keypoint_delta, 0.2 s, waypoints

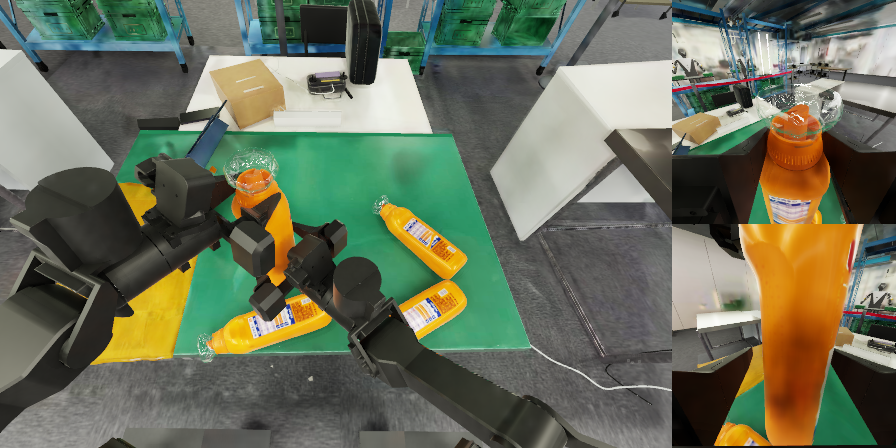R -91 435 258, -75 4 66, 66 0 75, 86. L -95 309 268, 60 17 78, 79 1 -61, 49. Camera 762, 3 82 57, 100 -3 0

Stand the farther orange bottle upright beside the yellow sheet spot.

R501501500502498502495498496 L500500499467501527531501476
